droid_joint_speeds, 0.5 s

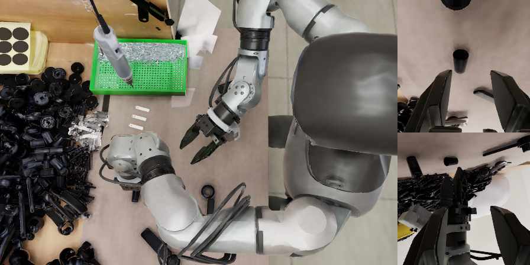R joints -87 -48 113 -32 -95 24 34, 220 57 109, 43 77 -47, -75 59 29, 38. L joints -94 34 -97 24 -13 65 -72, 309 160 45, -10 30 -95, -97 -22 3, 38. Camera 167 162 756, 7 -23 -97, -95 -30 0

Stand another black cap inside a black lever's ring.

[0.00, 0.00, 0.00, 0.00, 0.00, 0.00, 0.00, 0.52, 0.00, 0.00, 0.00, 0.01, 0.00, -0.01, 0.00, 0.52]
